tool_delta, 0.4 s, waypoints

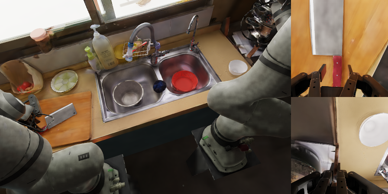R 586 689 715, -14 90 42, -97 -3 -26, 9. L -645 756 293, -2 100 -2, 55 0 -84, 54. Camera 831, -8 86 50, 100 9 0

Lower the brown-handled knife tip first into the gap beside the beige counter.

R507500519500499500491 L500500500500500500501
